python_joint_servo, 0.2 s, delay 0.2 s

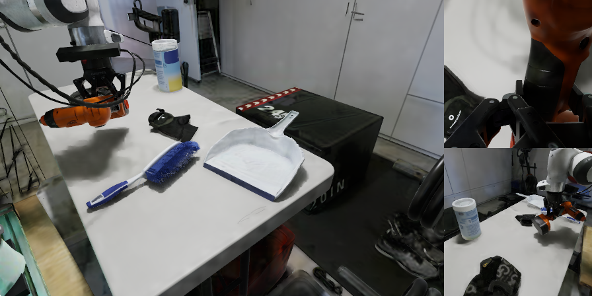R joints 21 -10 6 -138 -7 121 -27, 397 172 123, -6 -18 -98, -84 54 -4, 50. Camera 151 -583 450, 57 61 -55, 73 -69 -2
arm.servo_j([0.362, -0.178, 0.108, -2.410, -0.123, 2.117, -0.476])
arm.gripper.move(0.050)

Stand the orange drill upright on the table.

arm.servo_j([0.405, 0.133, 0.202, -1.961, -0.244, 1.476, -0.273])
arm.gripper.move(0.010)
